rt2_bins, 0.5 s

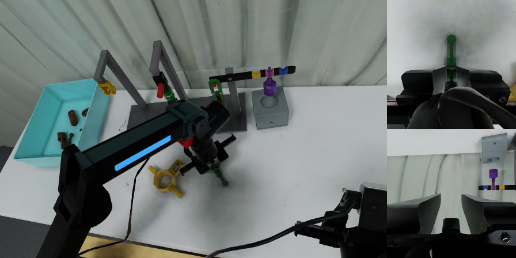R 296 -309 246, 88 -7 -47, 8 100 0, 29. L 406 -19 20, -9 -9 -99, -66 75 0, 16. Camera 165 -189 705, 45 32 -84, 20 -95 -26

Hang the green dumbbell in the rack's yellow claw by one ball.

0 128 128 128 128 128 128 164 132 148 160 134 100 114 255
